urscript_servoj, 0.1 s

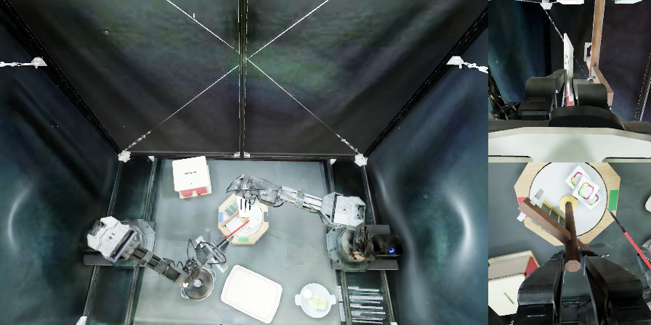R joints -15 21 -29 1 96 167, 116 -12 237, 0 1 -100, -100 2 0, 15. L joints -28 15 38 -78 -78 36, -4 43 182, 69 -72 -5, 72 69 -1, 3. Camera -206 -10 1247, 44 0 -90, 2 -100 1
servoj([-0.2609, 0.3668, -0.5010, 0.0104, 1.6759, 2.9225]) # right
rq_move(195) # right
servoj([-0.4948, 0.2568, 0.6582, -1.3620, -1.3620, 0.6360]) # left
rq_move(244) # left

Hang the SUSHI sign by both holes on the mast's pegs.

rq_move(255) # right
servoj([-0.4722, 0.2187, 0.6869, -1.3458, -1.3714, 0.6129]) # left
rq_move(255) # left
